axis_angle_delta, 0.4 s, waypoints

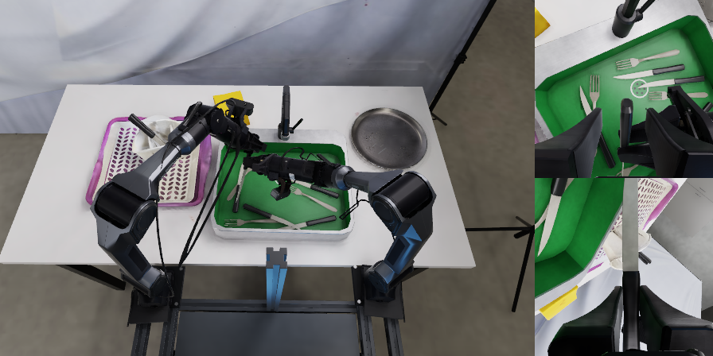R 311 45 169, 39 86 -33, -50 50 71, 15. L 347 42 202, 26 -39 -88, -52 -83 21, 42. Camera -170 3 974, 47 -1 -88, -2 -100 0

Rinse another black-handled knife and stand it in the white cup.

right position: 0.0 0.0 0.0; rotation: -0.46 -0.56 -0.69 0.2; gripper: 0.0
left position: 0.1 -0.1 -0.1; rotation: 0.52 0.78 -0.35 0.4; gripper: 3.7
